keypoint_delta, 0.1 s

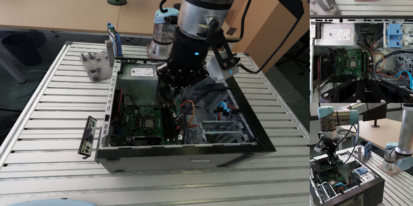R 87 278 251, 0 100 0, 100 0 6, 3. Camera 485, 8 80 60, 99 -10 0

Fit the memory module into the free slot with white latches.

R500598496505499501496499501
